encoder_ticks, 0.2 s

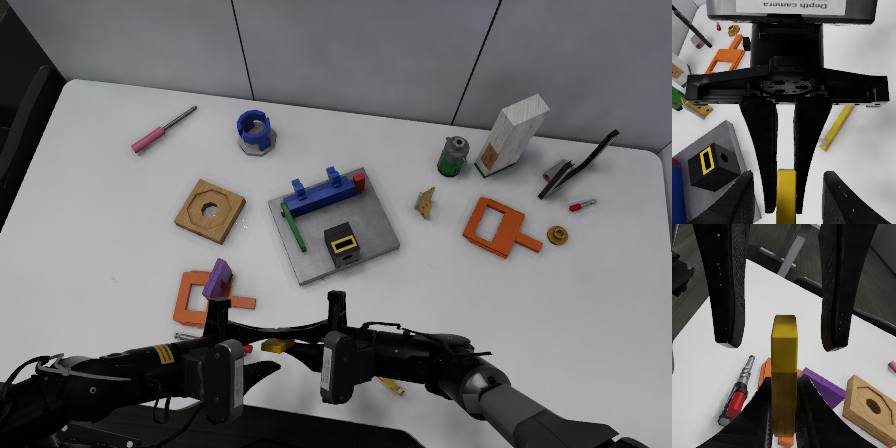R joints 36 103 -38 -66 -59 1, 208 42 172, 2 96 -26, 90 10 43, 10. L joints -46 62 -29 -56 15 100, 187 54 210, 38 -70 -60, -89 -11 -44, 35. Camera 101 -46 870, 38 6 -92, 16 -99 0
2457,3223,1618,1298,1379,2054,10,1526,2759,1713,1405,2218,3189,35

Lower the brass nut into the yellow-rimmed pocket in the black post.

2457,3223,1618,1298,1379,2054,0,1525,2767,1714,1397,2209,3205,34
